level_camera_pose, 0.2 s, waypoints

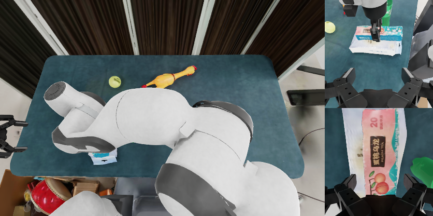R -289 763 225, 7 99 -8, 98 -6 18, 85. L -498 614 166, 59 79 17, 28 0 -96, 85. Camera 877, -1 91 41, 100 1 0
R428691306507599492598494518085 L375654292559579517528500404085

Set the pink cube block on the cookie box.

R428681307507599491598495518085 L375654291559579517528500404085
